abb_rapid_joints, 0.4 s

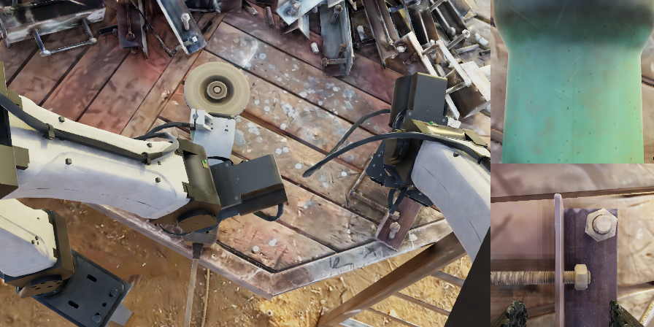R joints 21 108 66 -31 23 19, 389 -156 41, 38 -28 -88, -10 -96 26, 47. L joints -44 85 33 -25 -34 -65, 240 125 29, 52 25 -81, 41 -91 -2, 94. Camera 0 0 701, 38 11 -92, 49 -87 10
T_ROB_R: MoveAbsJ [20.8,108.5,66.0,-30.6,23.3,19.4], vmax, fine, tool0;
T_ROB_R: g_MoveTo 46.9;
T_ROB_L: MoveAbsJ [-44.4,84.8,32.9,-24.6,-33.8,-64.8], vmax, fine, tool0;
T_ROB_L: g_MoveTo 94.0;

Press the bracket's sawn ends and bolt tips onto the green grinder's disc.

T_ROB_R: MoveAbsJ [20.9,108.5,64.0,-29.9,21.4,19.4], vmax, fine, tool0;
T_ROB_R: g_MoveTo 46.4;
T_ROB_L: MoveAbsJ [-44.2,84.9,32.7,-23.6,-33.3,-64.6], vmax, fine, tool0;
